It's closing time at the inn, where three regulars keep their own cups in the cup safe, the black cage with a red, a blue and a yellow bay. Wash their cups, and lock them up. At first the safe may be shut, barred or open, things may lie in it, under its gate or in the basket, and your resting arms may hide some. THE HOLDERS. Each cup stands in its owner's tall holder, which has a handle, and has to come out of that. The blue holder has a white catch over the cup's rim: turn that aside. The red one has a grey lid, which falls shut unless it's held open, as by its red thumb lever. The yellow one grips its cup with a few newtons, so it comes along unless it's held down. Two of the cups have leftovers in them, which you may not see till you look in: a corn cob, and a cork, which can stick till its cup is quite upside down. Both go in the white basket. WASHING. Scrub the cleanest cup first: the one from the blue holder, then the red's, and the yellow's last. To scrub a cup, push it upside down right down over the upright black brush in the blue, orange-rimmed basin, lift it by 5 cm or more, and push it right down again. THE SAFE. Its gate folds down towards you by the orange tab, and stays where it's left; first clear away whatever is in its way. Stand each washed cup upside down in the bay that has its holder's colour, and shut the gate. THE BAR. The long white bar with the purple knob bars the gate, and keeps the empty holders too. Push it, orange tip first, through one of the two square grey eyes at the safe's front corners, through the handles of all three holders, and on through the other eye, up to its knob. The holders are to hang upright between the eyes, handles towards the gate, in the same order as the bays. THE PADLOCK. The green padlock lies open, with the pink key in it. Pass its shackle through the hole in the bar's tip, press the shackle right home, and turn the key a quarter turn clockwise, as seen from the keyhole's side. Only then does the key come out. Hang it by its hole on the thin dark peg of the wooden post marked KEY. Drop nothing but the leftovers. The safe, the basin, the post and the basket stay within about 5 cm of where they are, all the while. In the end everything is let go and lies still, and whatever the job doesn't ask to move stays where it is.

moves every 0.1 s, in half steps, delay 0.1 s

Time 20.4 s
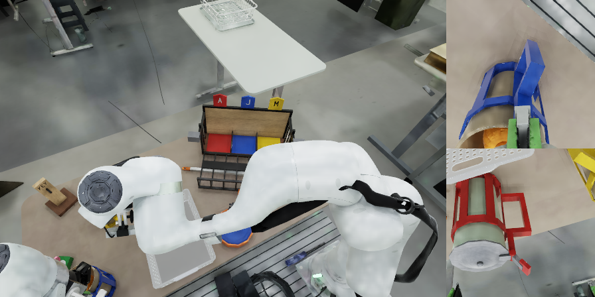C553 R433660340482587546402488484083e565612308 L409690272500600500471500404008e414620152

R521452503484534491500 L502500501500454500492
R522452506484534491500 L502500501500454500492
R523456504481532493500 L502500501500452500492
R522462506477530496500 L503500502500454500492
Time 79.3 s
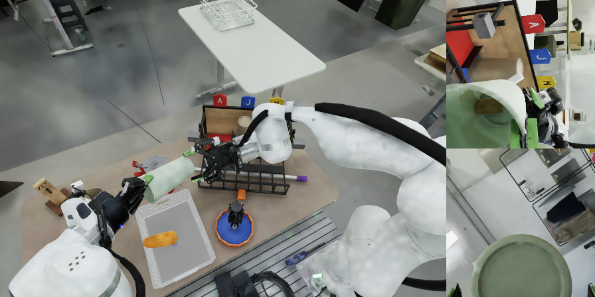C553 R470665355407503464522584451084e604600308 L451648338541529587522405522005e430606174

R488500497
R484500495
R483500497
R489502498
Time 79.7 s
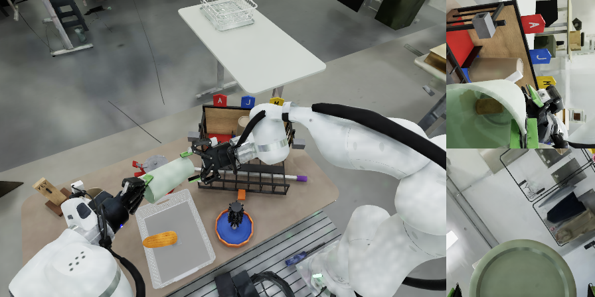C553 R467665354407503464522584451084e603600308 L451648338541529587522405522005e430606174

R493502500
R495500501
R496500500500502500460
R497500501500502500460
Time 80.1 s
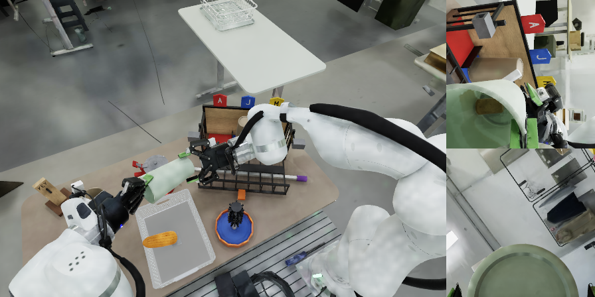C553 R466665354407503465522584451082e602600308 L451648338541529587522405522005e430606174

R499502502500502500460
R500500500500500500460
R500500500500500500460
R500500500500500500460
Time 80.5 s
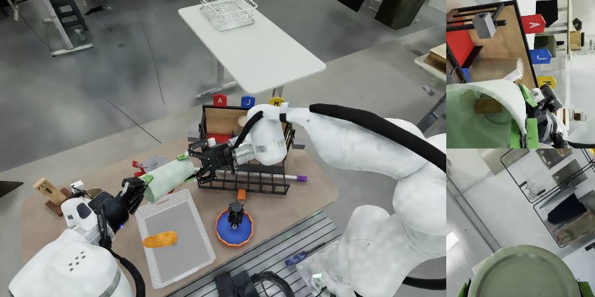C553 R466665354406503465521584450069e602600308 L451648338541529587522405522005e430606174

R500500500500500500460
hold
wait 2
L500500500498500499525
L500500500498500499525
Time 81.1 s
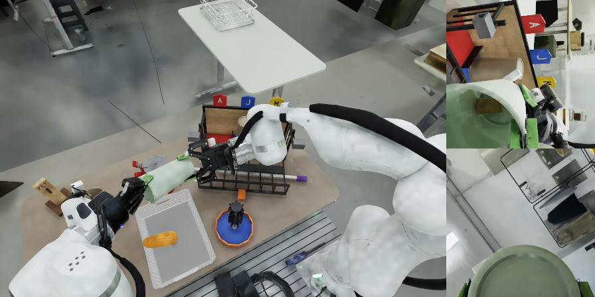C553 R466665354406503465521584450069e602600308 L451648338541529587522405522005e430606174

L500500500500500500524
L498504499500498500515
L494500490500498500507
L492496482
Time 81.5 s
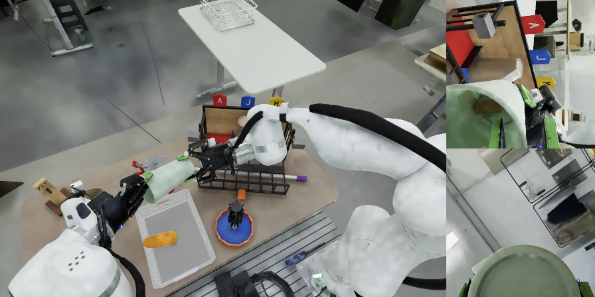C553 R466665354406503465521584450069e602600308 L451648338540529587521405522030e430607172

L485488461
L479488448
R504508505 L472482437
R508516509503500499490 L472482437
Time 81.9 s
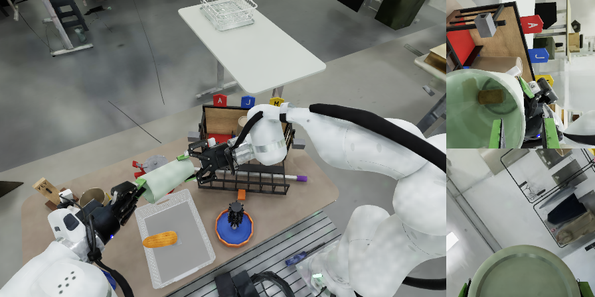C553 R466665354406503465521584451069e602600308 L447645330540529587521405522030e428611164

R508514507 L482490459
R515522511504498498490 L484490460
R523538520506498497490 L477484452
R521532519 L480484458
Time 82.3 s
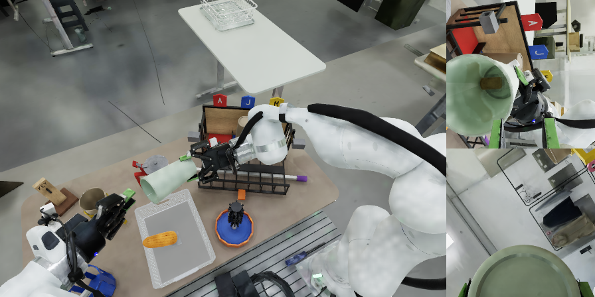C553 R469671358406507465523586454069e600601310 L442641319540529587521405522030e426620152

R520532517504496500490 L489498471
R524540519508496498490 L491504488
R535556532509496496490 L493496489
R533554531508496498490 L497500494
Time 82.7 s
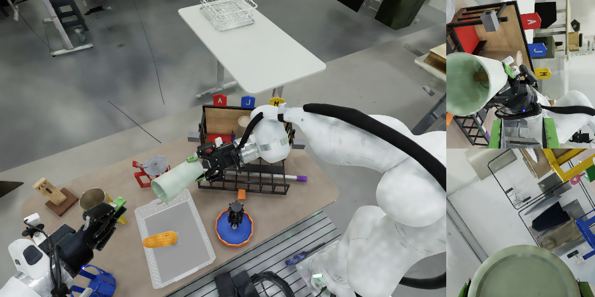C553 R475680363407510464525587459069e597601312 L440640314540529587521405522030e426626146

R526544527510496494490 L500504500
R523540525513494494490
R512520516519492490490
R502506508525492489490
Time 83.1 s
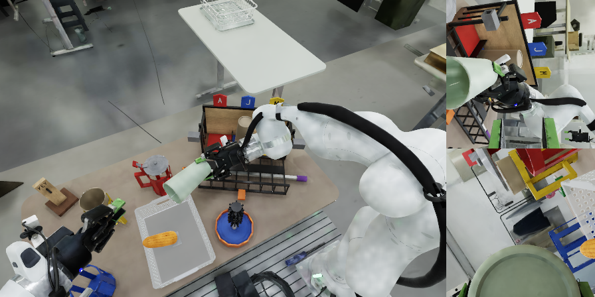C553 R479688367409517463530590467069e594602315 L440640314540529587521405522030e427627145

R492492502530492485490
R490486497532490484490 Le512498503
R489486498533490482490 Le515500502
R489488498532490484490
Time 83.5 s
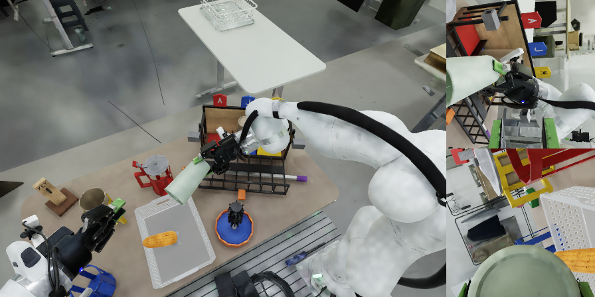C553 R477686368414534462540591491069e596602313 L440640314540529587522405522030e427627145

R489488496532492484490
R489488496532492484490
R484482488533492482490
R482480480532490481490
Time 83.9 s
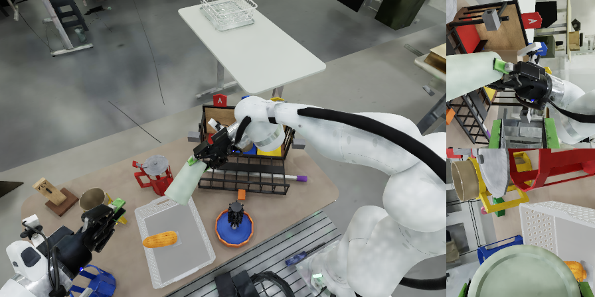C553 R474683367422555469551584519069e600601309 L440640314540529587521405522030e429627145

R479478476532490484490
R479478476532492484490
R477478475532492484490
R477476473533492482490
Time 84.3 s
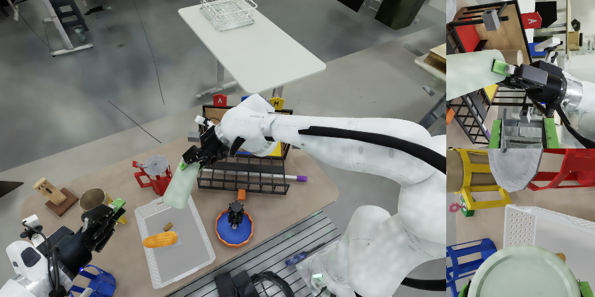C553 R469678362432570478557570543069e602600305 L440640314540529587521405522030e429627145

R477476475532492484490
R479478476532492484490
R479480472532492484490
R479480469535494483490 Le513500501
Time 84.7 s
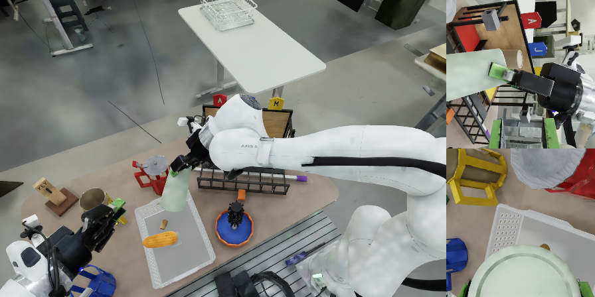C553 R464674357440579490560553560069e602600302 L440640314540529587521405522030e429627145

R478480466535494483490 Le513500501
R477482464532492484490
R478482466531492486490
R481486473529494487490
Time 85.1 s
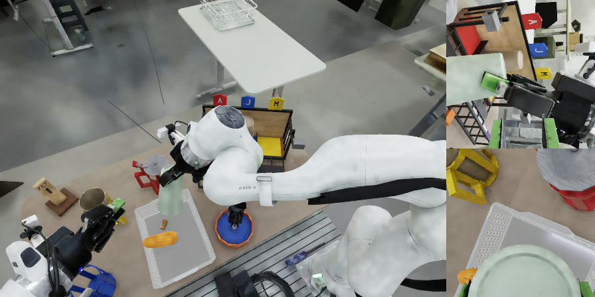C553 R459670347450586509559526576069e601600300 L440640314540529587522405522030e430627145

R485490482520498489490
R489492487517498491490
R489490491516496493490
R492492486513498494490
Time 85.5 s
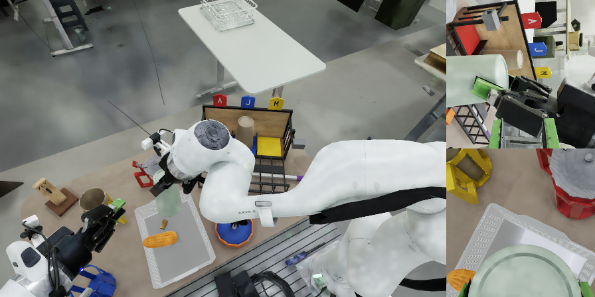C553 R456668344455587519558513581069e599600299 L440640314540529587521405522030e430627145

R493494489510498494490
R492494493509498496490
R495496497506500497490
R498496496506500497490
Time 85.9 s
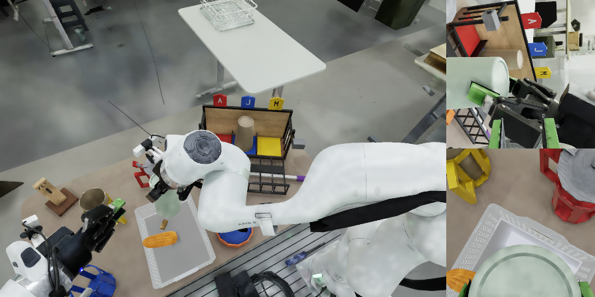C553 R455667341457587524556505582069e598600298 L440640314540529587521405522030e430627145

R496496495507500495490
R493496492507500495490 Le512500503
R495498497 Le512500503
hold
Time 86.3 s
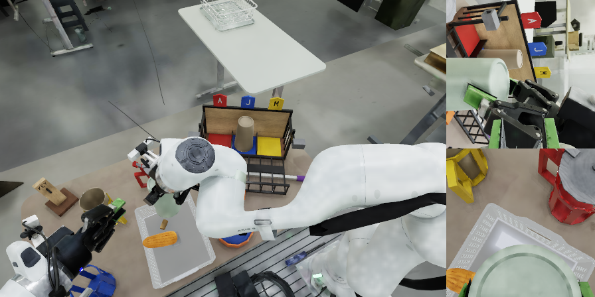C553 R454666340459587528556500583069e597600298 L440640314540529587521405522030e430627145

R502500504
hold
hold
R507486500
R512472500500504500490
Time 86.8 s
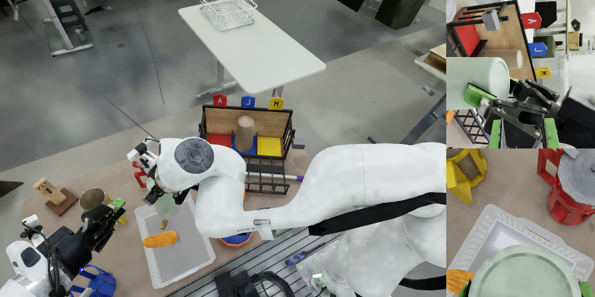C553 R454666340459587528556500583069e597600298 L440640314540529587521405522030e432627145

R535444495500514500490
R553432492500520500490
R572428488502526501490
R578436490500530500490
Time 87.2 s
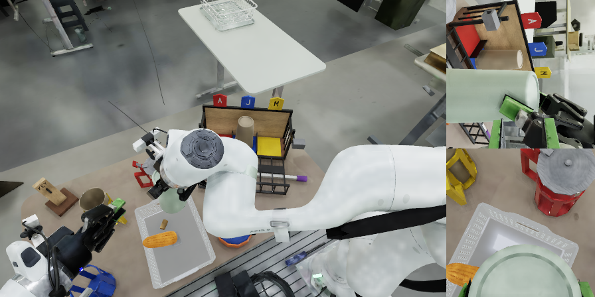C553 R464652339463587534567500574069e605600294 L440640314540529587521405522030e432627145

R574460492501528498490
R568476491501526498490
R540494495500516500490
R540502495500514500490
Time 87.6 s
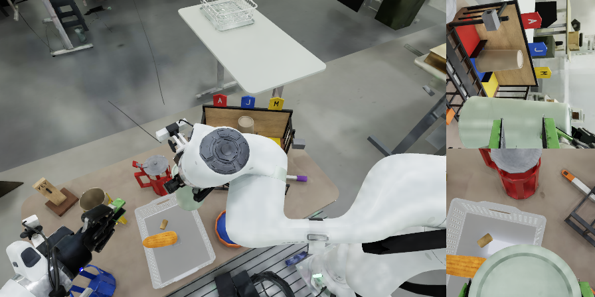C553 R477645337470587540579499561069e615601288 L440640314540529587521405522030e432627145

R553506496500522500490
R571502490500526500490
R571498486502524501490
R566504490500524500490
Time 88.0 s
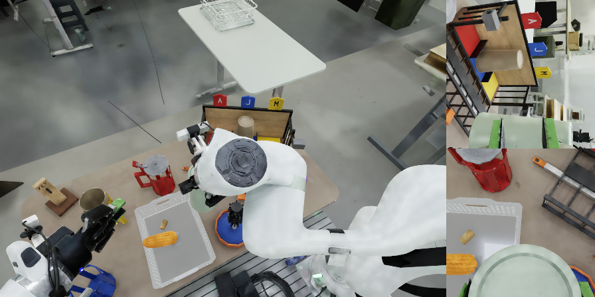C553 R490645335477587544589500546069e622603283 L440640314540529587521405522030e432627145

R565506492500526500490
R565504492500526500490
R566502490500524500490
R559512490500522500490
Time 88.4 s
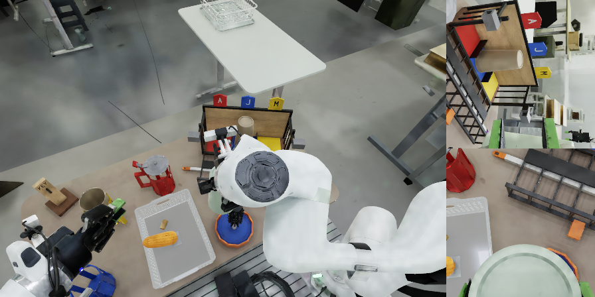C553 R502646334485587548595500530069e628605279 L440640314540529587521405522030e432627145

R552520491500520500490
R531540495500512500490
R515552497
R503564499
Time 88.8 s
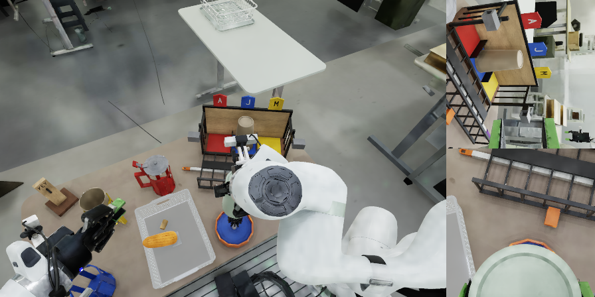C553 R511652333491586549598499519069e633608275 L440640314540529587521405522030e432627145

R498568499
R498568496
R498566499e499504486
R500566500e496504486
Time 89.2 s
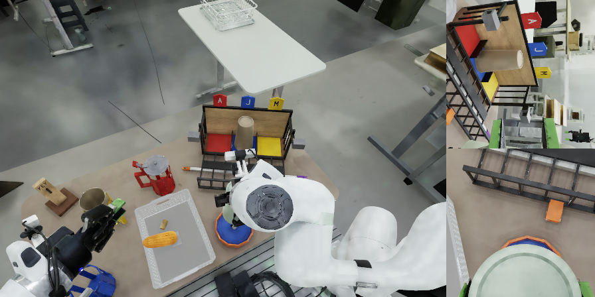C553 R511667333491587549598499519069e634609274 L440640314540529587521405522030e432627145

R500566500
R498564499
R498556499
R497540501
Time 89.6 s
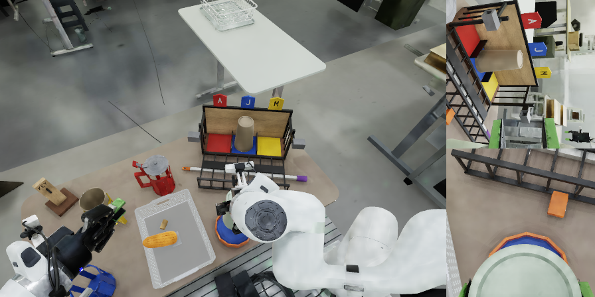C553 R512680333491587549598499519069e634609272 L440640314540529587521405522030e432627145

R497532501
R497528501
R497528501
R497520501
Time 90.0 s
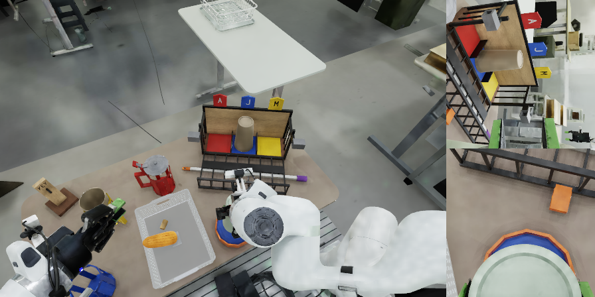C553 R512687333491587549598499519069e633609273 L440640314540529587521405522030e432627145

R497516501
R499512502
R499514502
R497514501
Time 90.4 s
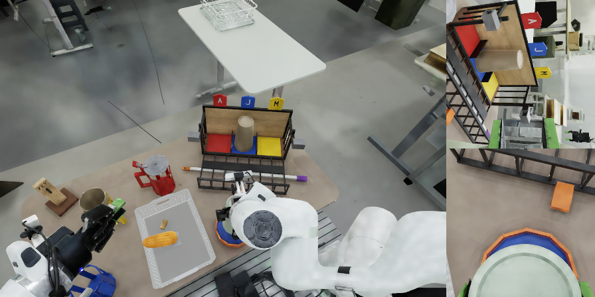C553 R512689333491587549598499519069e632608273 L440640314540529587521405522030e432627145

R497516501
R497512501
R499506502
R500506500
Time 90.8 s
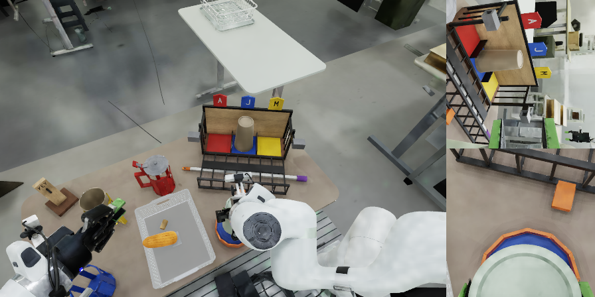C553 R511691333491586549598500519069e632608273 L440640314540529587521405522030e432627145

R500506500
R500506500
R500506500
R500506500
R500506500
R500506500
R500490500
R500474500
R500438500
R501414498
R502426497
R502454497
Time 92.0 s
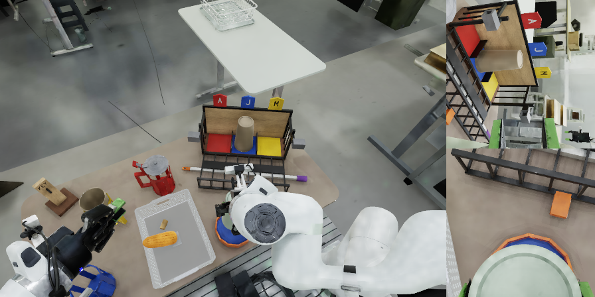C553 R511678333490586550598500519069e633609272 L440640314540529587521405522030e432627145

R501494498
R501512498
R501538498
R498548499
